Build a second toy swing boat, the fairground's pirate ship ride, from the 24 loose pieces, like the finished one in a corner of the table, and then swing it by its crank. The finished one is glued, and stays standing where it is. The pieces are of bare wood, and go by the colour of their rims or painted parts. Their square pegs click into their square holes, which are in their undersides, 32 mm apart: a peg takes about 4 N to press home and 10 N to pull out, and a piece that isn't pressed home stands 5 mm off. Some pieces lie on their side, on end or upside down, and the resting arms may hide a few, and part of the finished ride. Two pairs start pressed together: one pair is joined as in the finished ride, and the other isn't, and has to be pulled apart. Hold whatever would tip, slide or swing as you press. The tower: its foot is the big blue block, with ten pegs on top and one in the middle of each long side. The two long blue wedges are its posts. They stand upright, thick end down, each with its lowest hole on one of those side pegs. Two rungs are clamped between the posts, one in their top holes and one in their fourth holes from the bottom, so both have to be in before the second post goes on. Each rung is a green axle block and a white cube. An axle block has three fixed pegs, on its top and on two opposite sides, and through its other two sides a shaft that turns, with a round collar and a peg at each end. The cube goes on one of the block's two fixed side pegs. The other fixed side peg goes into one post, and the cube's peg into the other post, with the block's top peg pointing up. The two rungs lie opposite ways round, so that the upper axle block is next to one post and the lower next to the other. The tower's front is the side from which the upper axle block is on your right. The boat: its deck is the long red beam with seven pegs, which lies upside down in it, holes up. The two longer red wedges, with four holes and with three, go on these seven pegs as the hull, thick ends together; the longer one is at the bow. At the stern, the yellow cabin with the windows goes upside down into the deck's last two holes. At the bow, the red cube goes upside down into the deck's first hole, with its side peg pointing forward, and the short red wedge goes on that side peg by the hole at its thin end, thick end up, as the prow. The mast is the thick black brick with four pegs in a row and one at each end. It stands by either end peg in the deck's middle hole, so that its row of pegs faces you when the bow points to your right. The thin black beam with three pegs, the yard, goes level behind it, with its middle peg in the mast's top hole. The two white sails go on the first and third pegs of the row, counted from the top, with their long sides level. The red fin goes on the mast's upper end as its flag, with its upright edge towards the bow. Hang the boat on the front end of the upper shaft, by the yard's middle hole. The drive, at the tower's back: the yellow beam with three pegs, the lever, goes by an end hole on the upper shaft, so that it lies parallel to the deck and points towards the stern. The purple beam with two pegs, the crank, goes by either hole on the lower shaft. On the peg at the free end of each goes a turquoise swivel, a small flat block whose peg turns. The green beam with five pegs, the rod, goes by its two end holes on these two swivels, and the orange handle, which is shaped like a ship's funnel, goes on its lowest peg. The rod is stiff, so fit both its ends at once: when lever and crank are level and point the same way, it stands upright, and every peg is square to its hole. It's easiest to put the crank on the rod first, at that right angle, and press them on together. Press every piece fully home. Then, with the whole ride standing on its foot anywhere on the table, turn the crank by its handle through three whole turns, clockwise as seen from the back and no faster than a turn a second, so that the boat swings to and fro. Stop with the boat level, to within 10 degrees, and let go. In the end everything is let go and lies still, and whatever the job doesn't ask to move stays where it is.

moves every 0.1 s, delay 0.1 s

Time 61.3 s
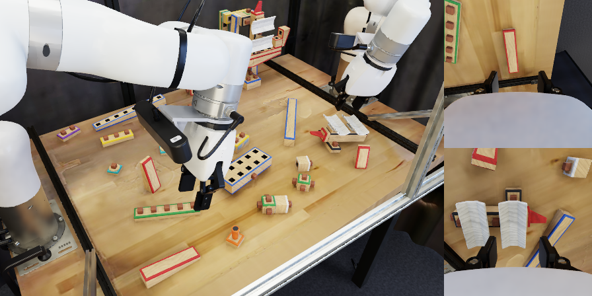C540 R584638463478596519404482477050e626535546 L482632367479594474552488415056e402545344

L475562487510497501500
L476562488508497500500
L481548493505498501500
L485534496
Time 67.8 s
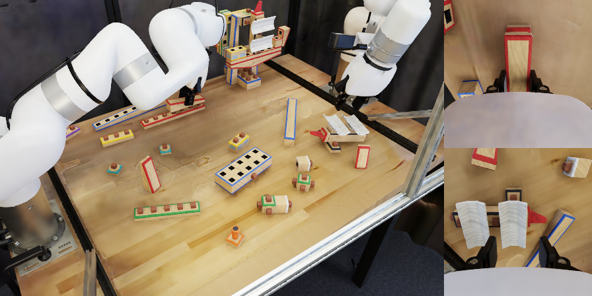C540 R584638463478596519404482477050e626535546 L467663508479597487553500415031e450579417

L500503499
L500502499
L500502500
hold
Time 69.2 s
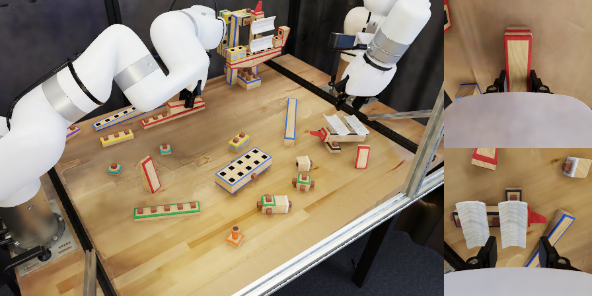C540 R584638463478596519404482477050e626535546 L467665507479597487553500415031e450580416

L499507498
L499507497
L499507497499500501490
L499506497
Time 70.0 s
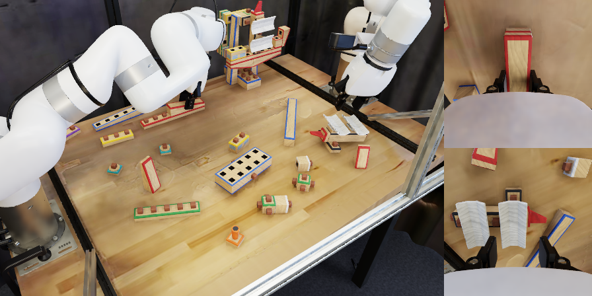C540 R584638463478596519404482477050e626535546 L467666507479597487553500415031e451580416

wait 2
L499503499498500500490
L499504498497500499490
L499505498
L499506497
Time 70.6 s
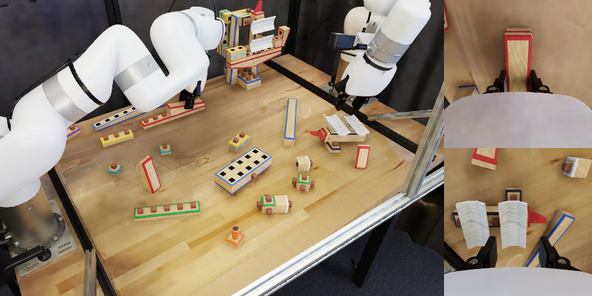C540 R584638463478596519404482477050e626535546 L467666507480597486553498415031e450580417

L499506497
L499506497
L499506498
L499506498
L499506497
L499506497
L499506497
L499506498
L499495498
L499485497
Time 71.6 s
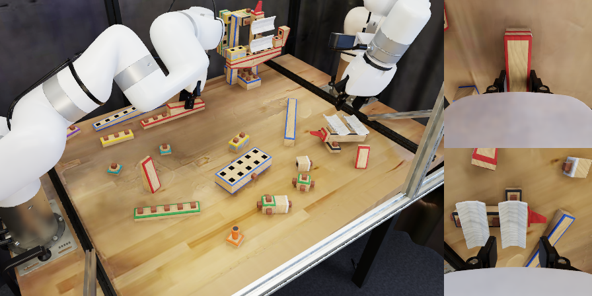C540 R584638463478596519404482477050e626535546 L467666507481597485553498415031e450580416

L502477494500503500490
L504474492501507499490
L508483477501517498490
L509490467501526497490
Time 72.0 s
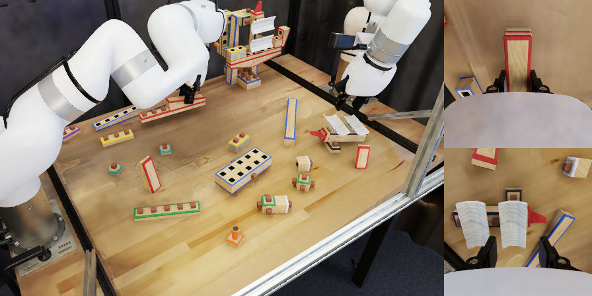C540 R584638463478596519404482477050e626535546 L468659504480597487544498410031e450575412

L509496461500530498490
L505498464500531498490
L505499465500532499490
L505498465500532501490
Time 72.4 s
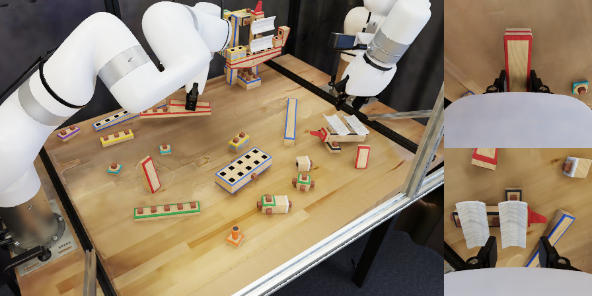C540 R584638463478596519404482477050e626535546 L473656490480598499498498400031e450566394

L506500462500531502490
L507501460500530502490
L505508468499521502490
L502513478499512501490
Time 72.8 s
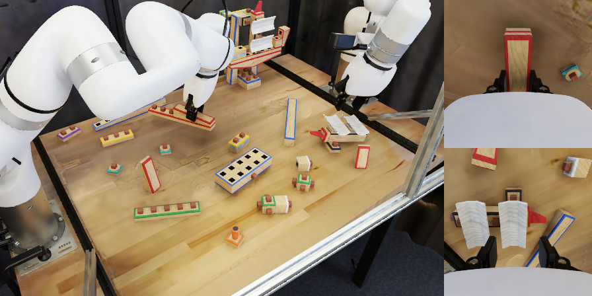C540 R584638463478596519404482477050e626535546 L477656476479597509454499411031e446559379

L499520490500505501490
L499525495
L497521499
L498513499
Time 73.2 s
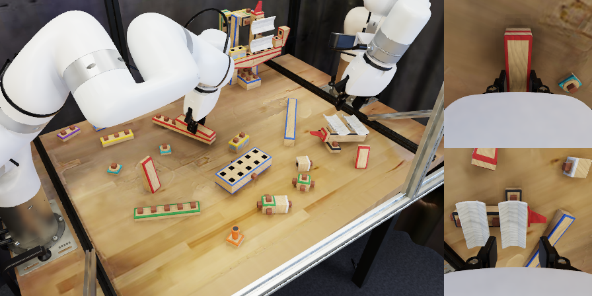C540 R584638463478596519404482477050e626535546 L477664472479597511448498415031e447559376

L500505500
hold
L499500500500500500515
L499501500500500500515
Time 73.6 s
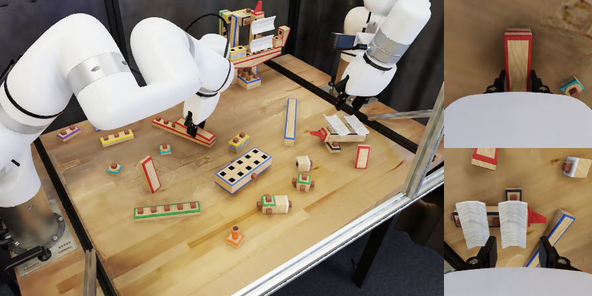C540 R584638463478596519404482477050e626535546 L477666472479597511448498415031e448561376

L500501500500500500513
hold
hold
hold
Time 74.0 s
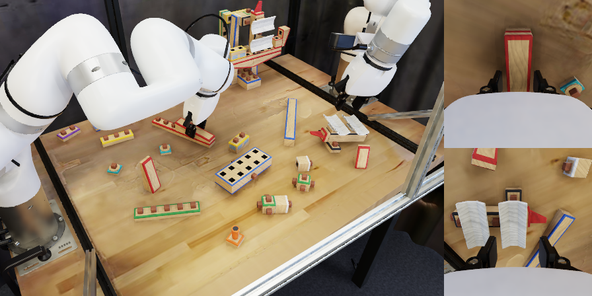C540 R584638463478596519404482477050e626535546 L477667472479597511448498415044e447560376

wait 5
L502489498
L504478497
L502476483502500501512
L495480468503500504512
L487487447506502510509
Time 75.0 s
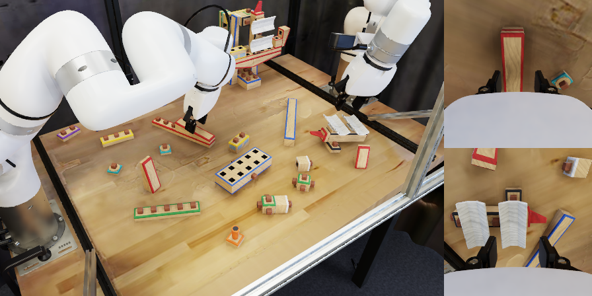C540 R584638463478596519404482477050e626535546 L477659467477596512448498415051e444558370

L480490438510502514500
L478493431511502517500
L477492433512501518500
L480491434512502517500
